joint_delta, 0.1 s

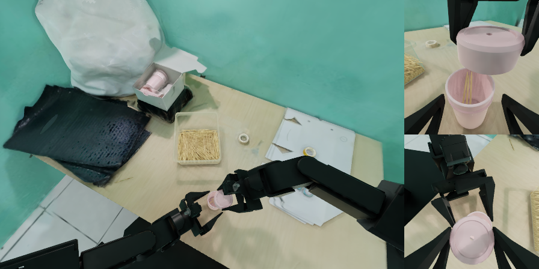R joints -15 36 56 -102 -23 49 32, 313 -37 114, -14 70 -70, 98 20 0, 52. L joints 1 -29 -71 86 16 7 17, 311 -9 43, 50 -83 -25, -86 -51 0, 71. Torso joints 220. Base. Camera 218 27 645, 50 0 -87, 0 -100 0

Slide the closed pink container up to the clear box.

R486479510517500513505485 L503510499476500497512501
